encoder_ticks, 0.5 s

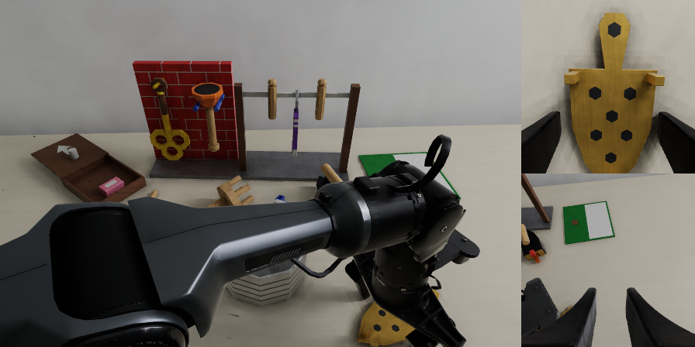R joints -8 50 -41 0 42 0, 246 -336 264, 71 -9 -70, -14 -99 -2, 23. L joints -63 149 -129 -1 65 -2, 252 -185 15, 8 -15 -99, -87 -49 0, 79. Camera 5 -20 452, 78 1 -62, 0 -100 -2
1952,2612,1583,2045,2529,2052,23,1327,3742,584,2042,2785,2025,79

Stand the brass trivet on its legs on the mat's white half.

1952,2612,1583,2045,2529,2052,65,1327,3742,582,2042,2785,2025,38
